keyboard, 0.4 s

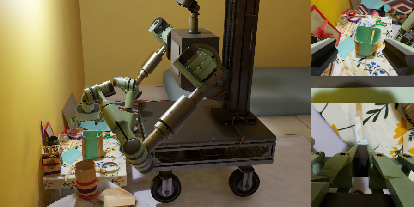R -166 848 1656, -16 96 -21, -80 -1 60, 0. L -310 649 1517, -19 65 74, 97 1 24, 68. Base. Head 0 58. Camera 876, 0 34 94, 100 0 0

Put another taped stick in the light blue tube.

R> d8 w10 i12 e1 l2 z24 L> z2
